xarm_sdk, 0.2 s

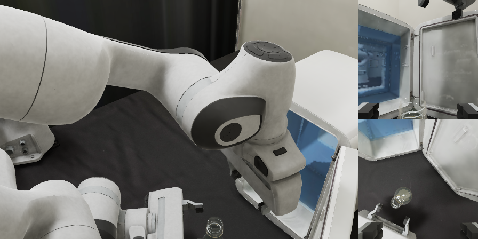R 333 -340 311, 2 0 -100, -1 -100 0, 78. L 280 -257 139, 90 -43 9, -43 -90 -1, 78. Camera -1 -727 858, 35 71 -62, 90 -44 0
right.set_servo_cartesian([332.5, -339.8, 310.6, 179.8, -1.2, -0.3])
right.set_gripper_position(850)
left.set_servo_cartesian([279.9, -257.2, 139.1, -4.7, -84.6, 159.1])
left.set_gripper_position(850)

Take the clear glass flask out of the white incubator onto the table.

right.set_servo_cartesian([332.2, -339.8, 310.7, 179.8, -1.2, -0.3])
left.set_servo_cartesian([264.5, -242.9, 154.9, -0.9, -86.0, 156.8])
left.set_gripper_position(846)
